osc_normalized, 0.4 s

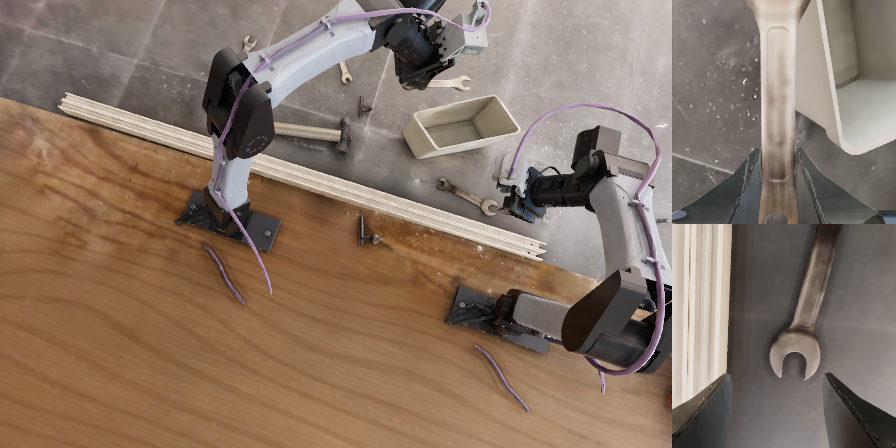R 220 -219 89, -5 63 -77, 99 10 3, 42. L 364 15 178, 21 -58 -79, -93 -38 3, 15. Camera -110 22 920, 20 7 -98, 34 -94 0

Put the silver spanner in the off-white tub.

[0.042, 0.019, -0.175, 0.040, 0.019, -0.080, 0.04, -0.124, -0.282, -0.033, 0.002, -0.004, -0.024, 1.00]
